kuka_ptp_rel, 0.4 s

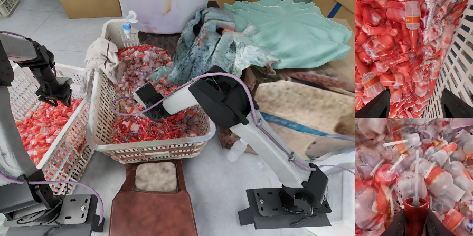R joints 49 156 102 5 20 -16, 441 93 259, 66 24 -71, 68 -60 43, 18. L joints 16 138 98 -53 -4 19, 409 457 310, -7 6 -100, -6 -100 -5, 49. Camera -77 13 912, 56 -5 -82, -4 -100 3

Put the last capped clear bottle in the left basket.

R: PTP_REL {A1 2.08, A2 -12.38, A3 -17.79, A4 8.92, A5 1.83, A6 -12.53}
R: GRIP(0.0)
L: PTP_REL {A1 -3.86, A2 -15.85, A3 -12.24, A4 -0.10, A5 -0.54, A6 -16.11}
L: GRIP(50.0)
